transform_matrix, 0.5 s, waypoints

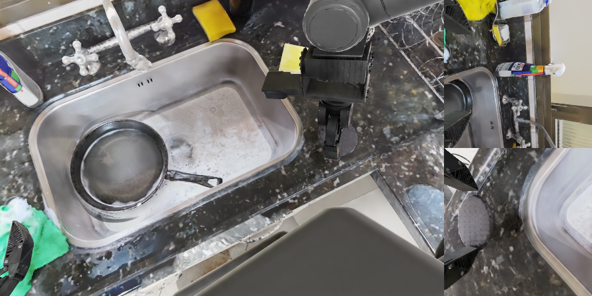R 259 -313 204, -27 -23 -94, 69 -72 -2, 87. L 371 337 314, 92 -25 -29, -26 -97 1, 108. Camera 146 24 821, 31 -15 -94, -45 -89 0
right matrix: 0.672 0.691 -0.266 0.259 0.651 -0.722 -0.233 -0.313 -0.353 -0.017 -0.935 0.204; gripper: 0.087
left matrix: 0.280 -0.257 0.925 0.371 -0.064 -0.966 -0.249 0.337 0.958 0.011 -0.287 0.314; gripper: 0.108

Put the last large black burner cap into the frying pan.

right matrix: 0.681 0.731 -0.042 0.341 0.731 -0.682 -0.016 -0.135 -0.040 -0.020 -0.999 0.180; gripper: 0.074
